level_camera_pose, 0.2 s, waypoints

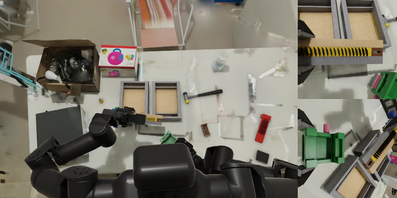R 112 1203 173, -46 73 50, 68 -7 73, 66. L -105 1165 311, 29 93 24, -11 28 -95, 50. Camera 1308, -1 94 33, 100 1 0
R528801293454573550568493573066 L474791328529593524489528405050

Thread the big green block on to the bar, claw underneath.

R530796301449571548557486581025 L474791328529593523489528404008
